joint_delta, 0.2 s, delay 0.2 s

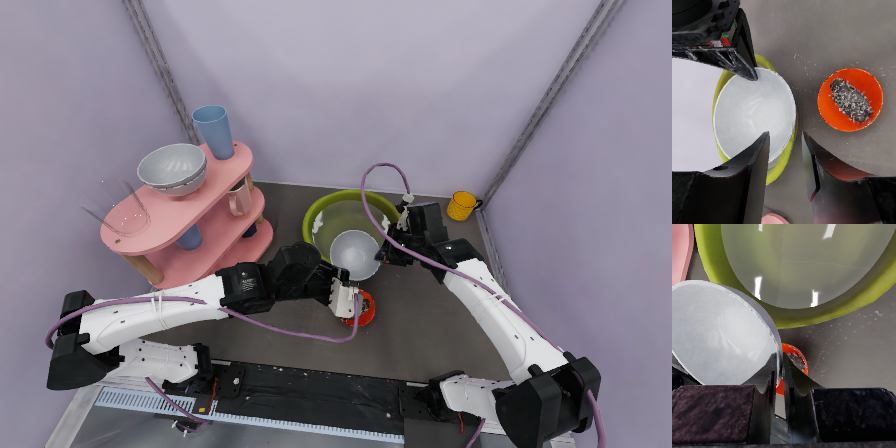R joints 22 76 68 -38 -11 25, 307 -130 204, 54 44 -72, 17 -89 -42, 5. L joints -62 74 63 -19 3 50, 210 -37 240, 36 -78 -51, -77 6 -64, 29. Camera -87 -35 827, 62 4 -79, 9 -100 2

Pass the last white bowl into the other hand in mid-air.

R500495489534477501495 L502507500505523507501
